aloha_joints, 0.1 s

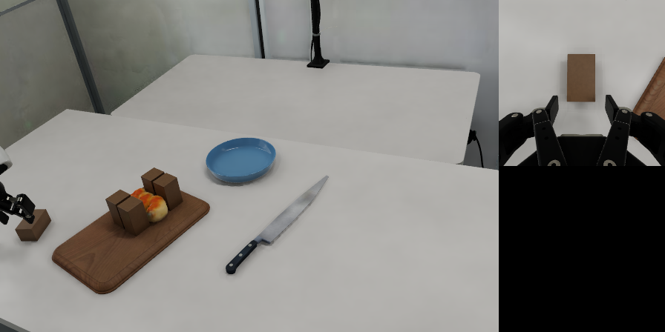R joints 38 -6 6 -145 -21 159 39, 385 372 71, 34 16 -93, 42 -91 0, 65. Camera -18 -619 738, 67 49 -56, 51 -85 -12
[0.665, -0.103, 0.110, -2.530, -0.372, 2.768, 0.678, 0.74]

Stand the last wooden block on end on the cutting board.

[0.653, -0.053, 0.114, -2.522, -0.418, 2.803, 0.717, 0.75]
